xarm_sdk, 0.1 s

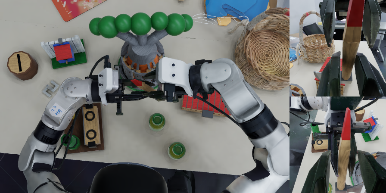R 282 -5 251, -4 86 -50, 100 5 -1, 32. L 284 -12 226, 11 -99 5, -99 -11 2, 14. Camera 96 -14 917, 24 2 -97, 7 -100 0
right.set_servo_cartesian([282.1, -5.5, 251.2, -179.4, -59.9, 92.3])
right.set_gripper_position(333)
left.set_servo_cartesian([284.2, -12.2, 225.7, 21.1, -87.1, 75.0])
left.set_gripper_position(146)

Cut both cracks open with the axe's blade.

right.set_servo_cartesian([282.3, -8.3, 252.5, -179.3, -59.8, 92.0])
right.set_gripper_position(343)
left.set_servo_cartesian([284.1, -11.4, 227.3, 13.0, -86.5, 82.9])
left.set_gripper_position(3)
